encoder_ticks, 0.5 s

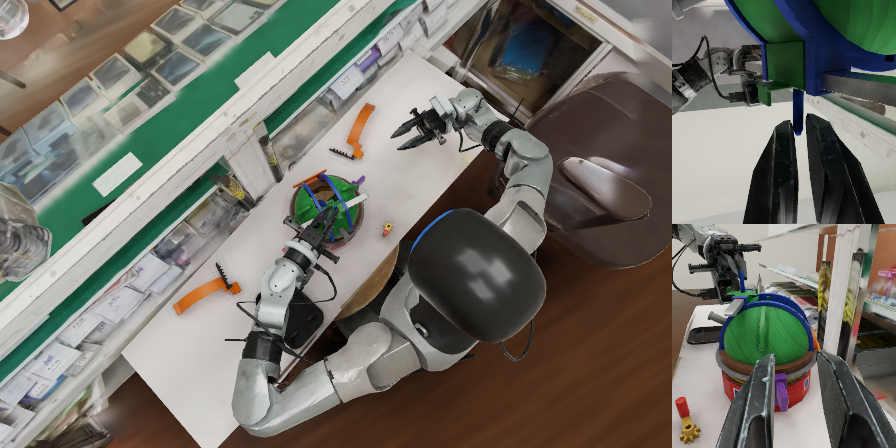R joints -25 -60 35 35 80 -30 91, 263 -180 159, 22 97 5, 98 -22 1, 21. L joints -52 85 -64 -31 112 6 23, 239 21 182, 25 -94 -24, 97 25 4, 5. Camera 82 155 919, 18 -16 -97, -67 -74 0
1767,1370,2450,2442,2963,1705,3079,21,1451,3014,1315,1694,3327,2112,2311,5

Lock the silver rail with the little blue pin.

1767,1370,2450,2442,2963,1705,3079,21,1410,3022,1243,1694,3327,2139,2294,0
